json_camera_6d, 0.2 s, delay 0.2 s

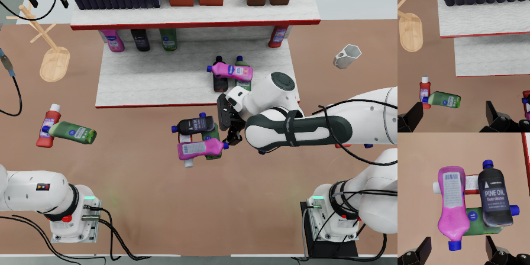R 97 -2 921, -36 37 85, -6 -93 37, 79. L -447 -383 722, -3 38 92, 100 1 2, 88. Camera 1044, 0 -36 -93
{"right": {"position": [0.097, -0.002, 0.921], "rotation": [-0.929, -0.080, -0.361, -0.065, -0.925, 0.374], "gripper": 0.079}, "left": {"position": [-0.447, -0.383, 0.722], "rotation": [0.003, -0.923, 0.384, 1.000, 0.014, 0.025], "gripper": 0.088}}

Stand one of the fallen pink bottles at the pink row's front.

{"right": {"position": [0.048, 0.023, 0.945], "rotation": [-0.915, -0.043, -0.400, -0.126, -0.914, 0.385], "gripper": 0.079}, "left": {"position": [-0.447, -0.383, 0.722], "rotation": [0.003, -0.923, 0.384, 1.000, 0.014, 0.025], "gripper": 0.088}}
